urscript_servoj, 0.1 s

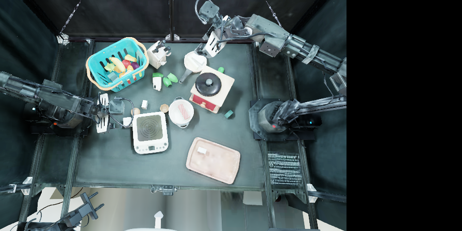R joints -34 -15 16 3 48 -3, 218 -112 267, 33 54 -78, -85 52 0, 62. L joints -12 -29 57 12 37 -27, -33 212 101, 2 -45 -89, 100 9 -2, 58. Camera -234 -28 876, 27 2 -96, 2 -100 -1
servoj([-0.5942, -0.2564, 0.2837, 0.0450, 0.8438, -0.0475]) # right
rq_move(3) # right
servoj([-0.2175, -0.5138, 0.9950, 0.2067, 0.6391, -0.4646]) # left
rq_move(20) # left

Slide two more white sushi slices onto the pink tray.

rq_move(2) # right
servoj([-0.2145, -0.4696, 1.0180, 0.2119, 0.6366, -0.4672]) # left
rq_move(17) # left
